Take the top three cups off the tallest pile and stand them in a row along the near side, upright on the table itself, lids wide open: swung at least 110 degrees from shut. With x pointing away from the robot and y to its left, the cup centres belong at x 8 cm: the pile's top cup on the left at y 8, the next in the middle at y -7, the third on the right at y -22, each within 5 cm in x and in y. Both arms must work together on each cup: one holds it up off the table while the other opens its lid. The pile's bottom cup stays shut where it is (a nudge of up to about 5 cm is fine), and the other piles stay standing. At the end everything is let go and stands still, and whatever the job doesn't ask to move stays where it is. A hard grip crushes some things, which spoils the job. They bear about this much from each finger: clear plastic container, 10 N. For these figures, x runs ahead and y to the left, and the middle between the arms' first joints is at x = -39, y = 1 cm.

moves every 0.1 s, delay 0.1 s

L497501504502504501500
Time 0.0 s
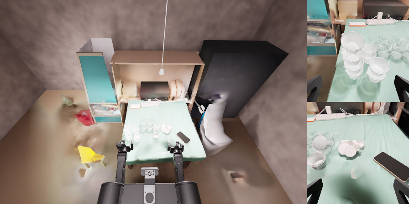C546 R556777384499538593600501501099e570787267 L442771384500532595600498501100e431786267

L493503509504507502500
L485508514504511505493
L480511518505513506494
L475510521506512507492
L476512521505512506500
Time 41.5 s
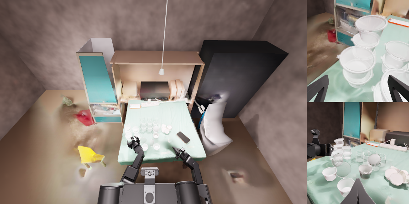C546 R550773372429499570570500571000e603772265 L446798404446530579582495557082e444784298

hold
L498499500500504500500
L496499500500509500500
L490498498500515501500
L489501495500519501500
L487501494500522502500
L488498495500523501500
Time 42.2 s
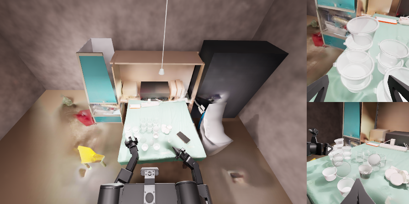C546 R550773372429499570570500571000e603772265 L442798405474530592596497528082e426781293

L488496495501523501500
L488496495501522502500
L486499495500522502500
L486500495499522502500
L484501497499521503500
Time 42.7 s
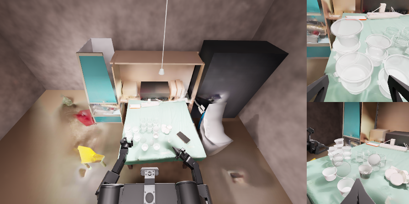C546 R550773372429499570570500571000e603772265 L438796404511529595599498489082e406774289

L485504499499520502500
L490516511498512502495
L496525521498506502495
L505531524498502500495
L512533522
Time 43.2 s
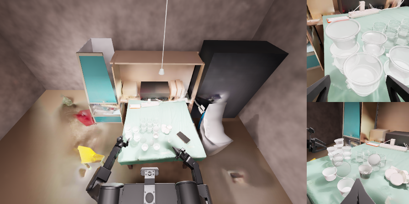C546 R550773372429499570570500571000e603772265 L433800410530528591595501468076e396766294

L515530516497500500495
L511526512497500500495
L507515506
L505510502
L507506499
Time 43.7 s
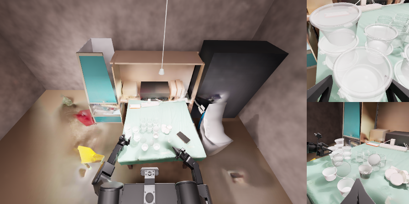C546 R550773372429499570570500571000e603772265 L435807416529530591595501469071e401766302

L508505499
L508504499
L508504499
L507504499
L504503499
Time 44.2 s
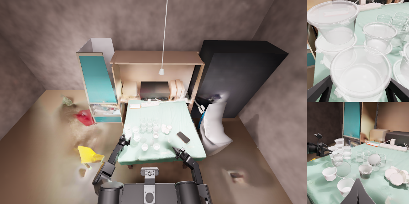C546 R550773372429499570570500571000e603772265 L437808416530530590595500469071e401767302

hold
hold
hold
L501502502
L502503505
L503502507
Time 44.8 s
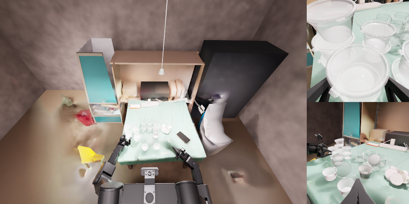C546 R550773372429499570570500571000e603772265 L437809416530531590595500468071e402767303

L503501507
L501500504500500500495
L500501501500500500495
L500500500500500500495
L500500500500500500495
